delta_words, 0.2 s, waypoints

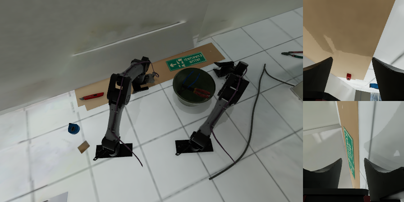R 453 904 747, -21 39 89, 10 92 -38, 50. L -148 926 588, -22 97 9, 33 16 -93, 87. Camera 945, -1 89 46, 100 2 0

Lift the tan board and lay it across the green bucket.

R left 18 down 17 away 22 tipnear 1 ccw 1 tipleft 2 L left 8 up 25 away 20 tipaway 5 tipleft 1
